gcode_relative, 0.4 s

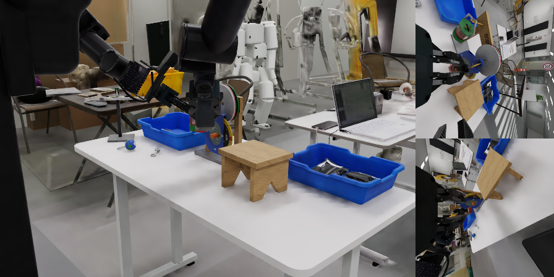R 348 -165 242, 50 58 -64, -75 66 0, 39. L 432 -47 205, 76 -30 -58, -37 -93 0, 21. Camera -436 -1059 540, 64 71 -30, 75 -67 -1

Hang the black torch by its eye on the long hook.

T1 G91 G1 X0.0 Y0.0 Z0.0 A0.0 B0.0 C0.0 S39.9
T2 G91 G1 X1.5 Y-0.8 Z0.4 A0.0 B0.0 C0.1 S0.0
